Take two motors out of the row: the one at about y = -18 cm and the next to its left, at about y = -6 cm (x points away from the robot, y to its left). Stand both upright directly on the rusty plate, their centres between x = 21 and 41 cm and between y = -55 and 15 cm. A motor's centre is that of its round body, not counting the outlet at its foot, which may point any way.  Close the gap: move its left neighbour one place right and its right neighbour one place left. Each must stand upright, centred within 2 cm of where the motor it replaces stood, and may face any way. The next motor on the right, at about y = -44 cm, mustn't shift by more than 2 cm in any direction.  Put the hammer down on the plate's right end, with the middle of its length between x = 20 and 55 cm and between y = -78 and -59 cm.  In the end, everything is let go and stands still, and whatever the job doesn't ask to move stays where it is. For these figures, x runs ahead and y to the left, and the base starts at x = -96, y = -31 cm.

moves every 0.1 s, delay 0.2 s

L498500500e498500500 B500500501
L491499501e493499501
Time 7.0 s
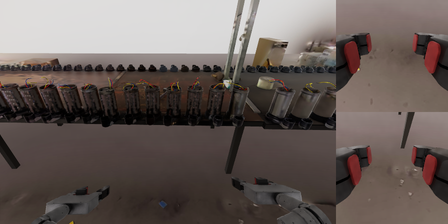C530 R608691393504566575600498496106e612635243 L397711394499567574600503499106e391637243 E500530

R502501499 L484498501500499499500e486498502
L476496502e479496503
L468494503499498499500e472494505
L462491503e465491506
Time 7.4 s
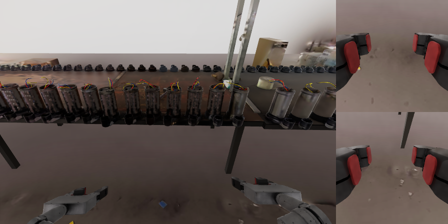C530 R608691393504566575600498496106e612635243 L390711394499568573600502500106e383635244 E500530

L457486505499497499500e460488506
L453482505499497498500e456483507
L450476506500497498500e452478507
L448470506500497498500e450473507
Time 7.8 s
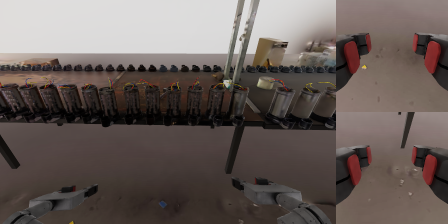C530 R608691393504566575600498496106e612635243 L375707395498569572600500503106e370630246 E500530

L449464506499497498500e449467508
L450457506499497497500e449460509
L453450506500498497500e450453508
L457445505500498498500e453447507
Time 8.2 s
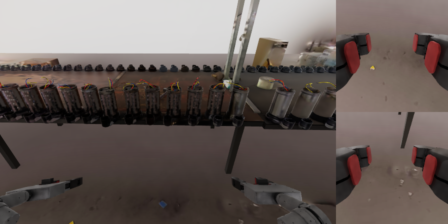C530 R608691393504566575600498496106e612635243 L354693397498570571600496507106e349617249 E500530

L462441503499497498500e457442508
L468436502499497497500e462436508
L475433500498498498500e468432506
L483433497498498498500e475429505
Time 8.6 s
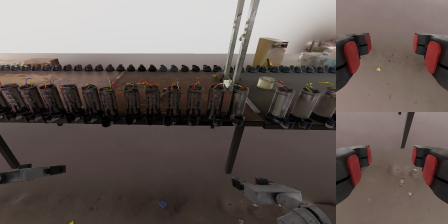C530 R608691393504566575600498496106e612635243 L338670398497571570599492511106e332593252 E500530

L490433494498498498500e482427501
L496435491497498498500e489425500
L503438488497498498500e496426499
L508440485497498499500e503428496
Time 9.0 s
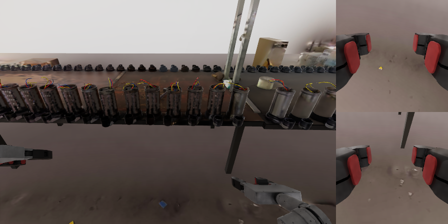C530 R608691393504566575600498496106e612635243 L333643396497574567598490515106e324564253 E500530

L513447482496498499500e509430496
L517455480495497499500e515432495
L517456479496497500500e519440493
L520462479496497500500e523446492
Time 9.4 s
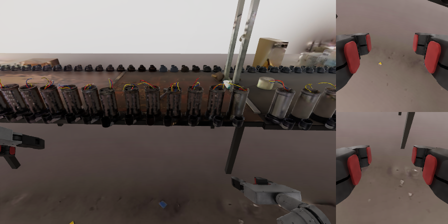C530 R608691393504566575600498496106e612635243 L337623388496578562597489520106e326536252 E500530

L520468478496497500500e526451492
L520474479496497500500e527457492
L518478480497497500500e527463492
L517483482497497500500e525470492
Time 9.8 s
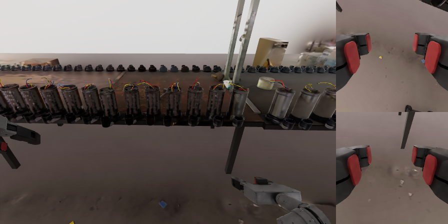C530 R608691393504566575600498496106e612635243 L345609379493582557596491525106e335515250 E500530

L515486485498497500500e523476494
L512489488498498500500e519482495
L508492491e515488496
L505496495499499500500e509494498
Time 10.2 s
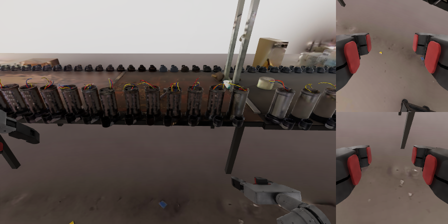C530 R608691393504566575600498496106e612635243 L351604372491584553595491529106e343504247 E500530

L503497499e505499499
L502499500
hold
L501498501
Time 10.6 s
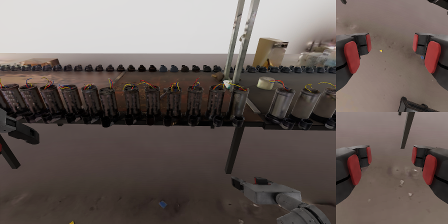C530 R608691393504566575600498496106e612635243 L352603371491585553595492530106e346501247 E500530

L501498501
L500498501
hold
L501498501
L501499501
L501499501
L501498501
L501498501
L501498501
L501498501
R500499494 L501494500497501500500
R500500488 L501490501494500499500
R500500486e518497488 L502489501493500499500
R500500485e524495489 L503490499493500499500
R501501490 L502494500496500499500
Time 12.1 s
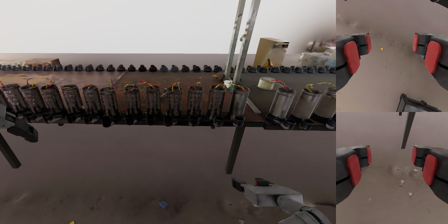C530 R608691390504565576600498496106e613635240 L351600371491588547595493531106e349500252 E500530

R501501490 L502494500495500499500
R500500488e516495491 L502490500493500499500
R500500486e520494489 L502489499493500499500
R502500485 L502490499493500499500
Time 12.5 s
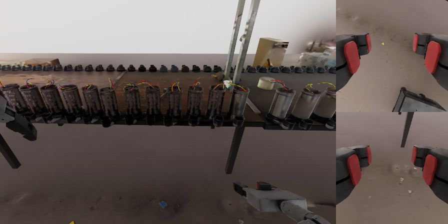C530 R608691385504566575600499496106e619634236 L351596371492592539594494533106e354499260 E500530

R501500490 L502494500495500499500
R500501490 L503494500495501499500
R500500488 L502491500494501499500
R500500486e509496488 L501489501493500499500
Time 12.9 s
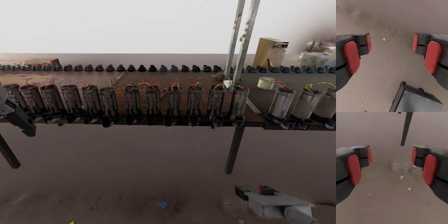C530 R609691380504566575600498496106e623633231 L352593370493595531594496533106e361499270 E500530

R500500485e510495488 L502490500492500499500
R500500490 L503495499495500499500
R500500491 L503496499495500499500
R500500488 L501491500494500499500
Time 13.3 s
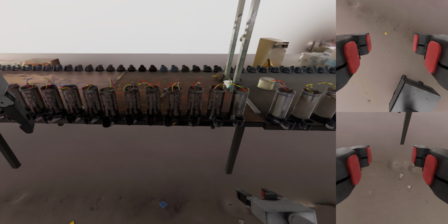C530 R609692374504566575600498496106e625631227 L352589372494597523594498534106e371503285 E500530

R500500486 L503492498495500500500
R500500491 L504496499494500499500
R500499491 L502493499496501500500e510491517
R500498494 L501494501495501499500
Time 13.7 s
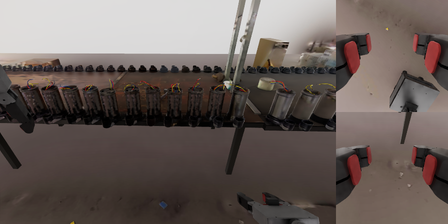C530 R603693367504566575600498497106e621628219 L347586366494598516593499536106e375509293 E500530

R500498497 L502496501496500498500
R500498494 L501493501
R500498488 L500488501
R500498485 L500486501
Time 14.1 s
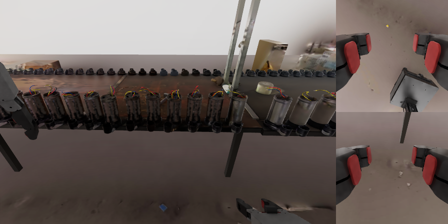C530 R602703367504565575600498497106e618630216 L347596367495599512594500535106e376516298 E500530

R500498485 L500486501
R500500491 L501492500
R499498491 L501491500
R500501487 L501490500
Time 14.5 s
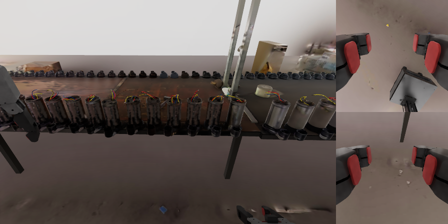C530 R605708362504566575600498497106e618627212 L349595369495599512594500535106e379515301 E500530

R500500485 L500488501
R500499485 L500486501
R500500491 L501491501
R499498491 L501490501
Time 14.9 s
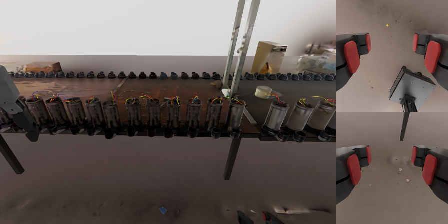C530 R606715360504566575600498497106e617630210 L350600372495599512594500535106e379519304 E500530

R500500488 L501489500
R500500485 L500487500
R500498485 L500486501
R500500491 L501492501
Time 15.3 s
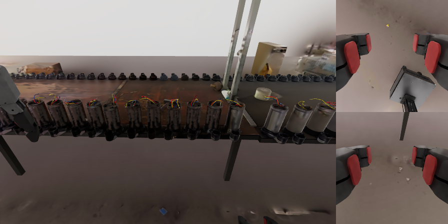C530 R611719351504566575600497497106e619628203 L354598368495599512593500536106e384518300 E500530

R499498491 L501490500
R499500487 L500489500
R500500485 L500488501
R500498487 L501487501
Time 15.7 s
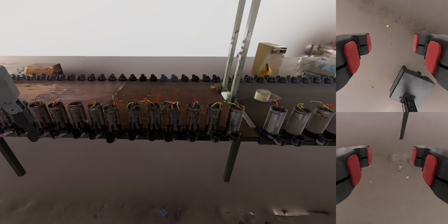C531 R608726347504566575600498497106e612630199 L352602368495599512593500535106e381522300 E500530

R500499491 L501492501
R500498492 L501491500
R500500491 L501491500
R500499491 L501491500
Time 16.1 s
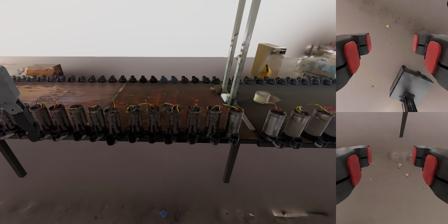C530 R608733340505566575600497495106e605632194 L352605371495599512594500534106e381524302 E500530

R500500491 L500492501
R499498493 L500492501
R499500493 L501494501
R500500493 L501494501
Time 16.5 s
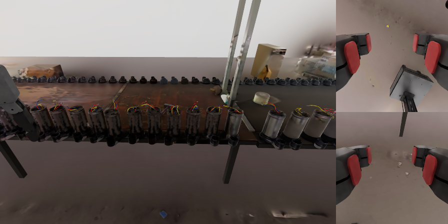C530 R608732340504566575600498496106e603627195 L351601371495599512594500535106e381520303 E500530

R500500495 L500495501
R499498498 L500494500
L501495500
L501495500
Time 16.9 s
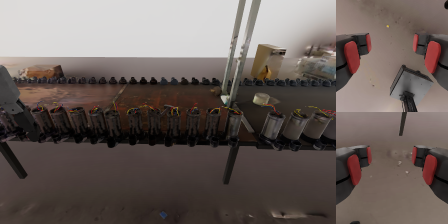C530 R609732341503566575600498497106e604625198 L353599372495599512593500536106e384518304 E500530

L501495501
L500495501
R500498501e499496502 L500494500e498494499
L500496500
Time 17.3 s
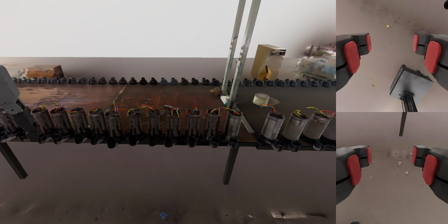C529 R610733342504566575600498496106e601626199 L353598375495599512594500535106e383518306 E500530

L500496500
L501496501
L501496501
L501495501
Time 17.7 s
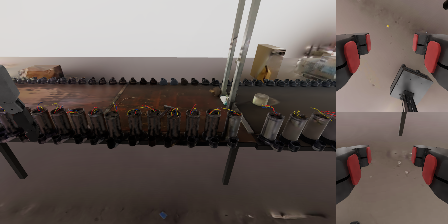C529 R610735342504566575600498496106e600626200 L353599375495599512594500535106e383518306 E500530

L500495501
R498497501e497495502 L500495500e499494499
L501497500
L501498500
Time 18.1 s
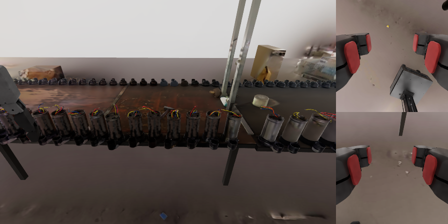C530 R606739337505566575600498495106e594628196 L350601372495599512594500534106e380520303 E500530

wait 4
B504498499
B509496498
B514495497
B518493496
B519492495
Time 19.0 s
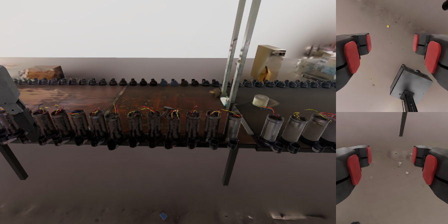C530 R607738338505566575600498495106e594628197 L351601372495599512594500534106e380520304 E500530

B520492495
B519492494
B519492494
B519492494
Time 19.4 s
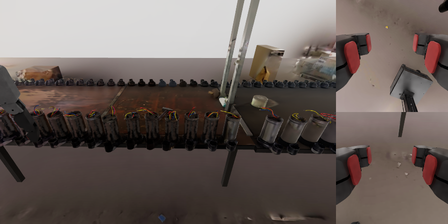C530 R603739338504566575600498496106e593629196 L347601369495599512594500535106e377521301 E500530

B520492494
B520492494
B520492494
B520492495
